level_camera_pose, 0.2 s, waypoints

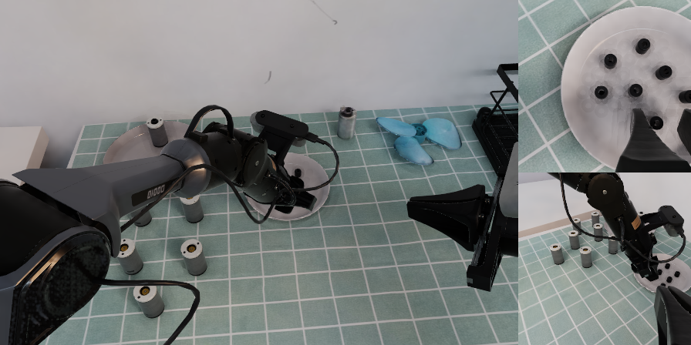R 153 373 281, -81 32 49, 51 1 86, 0. L 10 535 439, 26 87 43, 85 1 -53, 29. Camera 566, -4 74 67, 100 5 0
R538593320419532549551501586000 L502634360526587543585501447029

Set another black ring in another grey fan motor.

L502635359526587542585500447022
